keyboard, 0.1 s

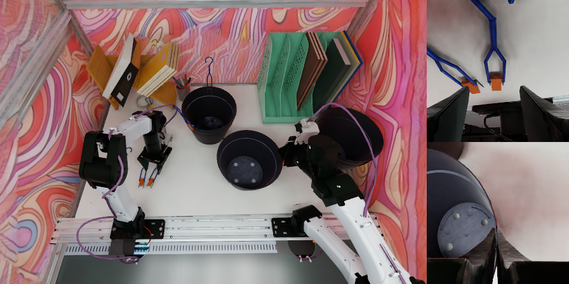R 237 651 348, -26 48 84, 96 20 19, 1. L -261 809 343, -6 97 -22, 95 -1 -31, 57. Camera 849, -1 86 50, 100 1 0

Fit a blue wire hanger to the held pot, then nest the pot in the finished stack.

R> f1 x1 L> f4
